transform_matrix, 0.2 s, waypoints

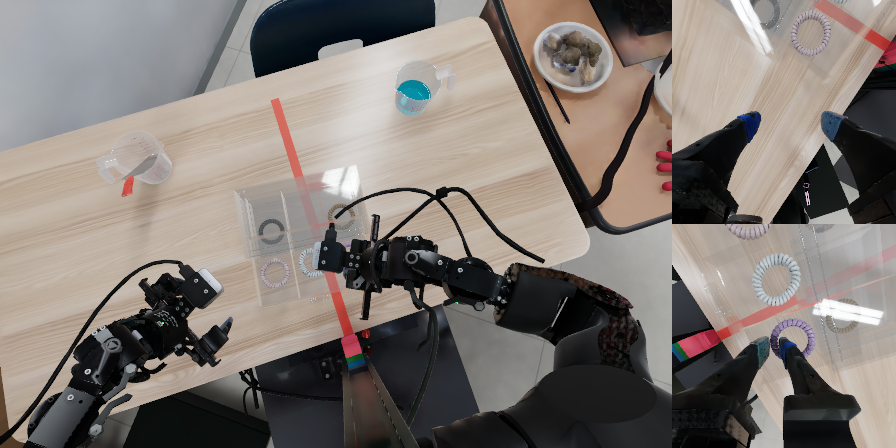R 207 -42 97, 15 34 -93, 91 -41 0, 10. L 211 195 130, 20 -35 -91, -88 -47 -1, 69. Camera 152 -1 768, 20 -6 -98, -29 -96 0
right matrix: 0.380 0.913 0.152 0.207 0.847 -0.409 0.340 -0.042 0.372 0.000 -0.928 0.097; gripper: 0.010
left matrix: 0.428 -0.881 0.202 0.211 -0.807 -0.473 -0.354 0.195 0.407 -0.011 -0.913 0.130; gripper: 0.069

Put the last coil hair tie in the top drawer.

right matrix: 0.372 0.916 0.148 0.207 0.850 -0.401 0.342 -0.041 0.373 -0.001 -0.928 0.091; gripper: 0.022
left matrix: 0.427 -0.882 0.201 0.211 -0.807 -0.472 -0.355 0.195 0.408 -0.011 -0.913 0.130; gripper: 0.070
